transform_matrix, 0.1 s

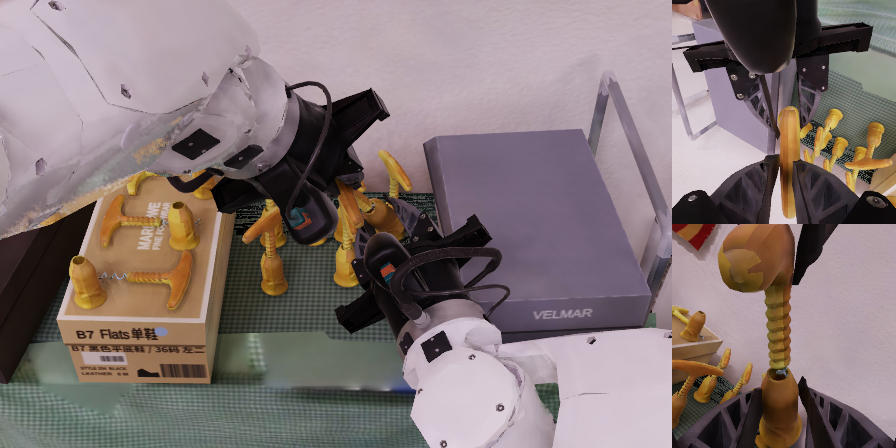R 563 -12 201, 95 31 -7, 30 -80 52, 27. L 528 23 274, 49 -38 -79, -18 84 -52, 13. Camera 14 5 728, 71 3 -70, 3 -100 -2
right matrix: -0.104 0.298 0.949 0.563 0.516 -0.800 0.308 -0.012 0.850 0.521 -0.070 0.201; gripper: 0.027
left matrix: -0.854 -0.179 0.489 0.528 -0.393 0.838 -0.379 0.023 -0.342 -0.516 -0.786 0.274; gripper: 0.013

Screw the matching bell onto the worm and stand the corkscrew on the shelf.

right matrix: -0.108 0.300 0.948 0.562 0.515 -0.799 0.311 -0.012 0.851 0.521 -0.068 0.201; gripper: 0.000
left matrix: -0.848 -0.187 0.496 0.530 -0.394 0.848 -0.354 0.019 -0.354 -0.496 -0.793 0.267; gripper: 0.000
